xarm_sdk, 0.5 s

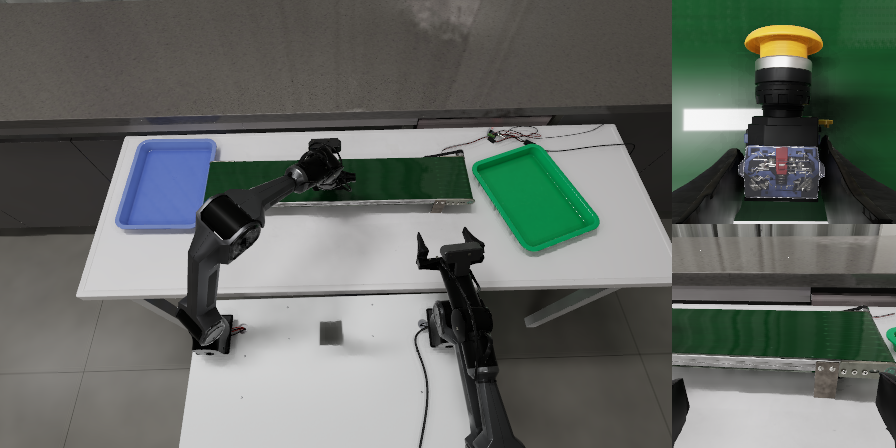R 177 -266 165, 98 8 -18, 9 -100 0, 100. L 370 -1 102, 38 -1 -93, 0 -100 1, 37. Camera -189 -20 946, 46 0 -89, -3 -100 -1
right.set_servo_cartesian([177.3, -265.5, 165.0, 179.4, -79.9, 5.5])
right.set_gripper_position(850)
left.set_servo_cartesian([370.5, -1.2, 102.4, 179.6, -22.3, 0.3])
left.set_gripper_position(313)

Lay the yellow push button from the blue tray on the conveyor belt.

left.set_servo_cartesian([372.1, 0.6, 86.9, 181.6, -23.4, -1.6])
left.set_gripper_position(599)
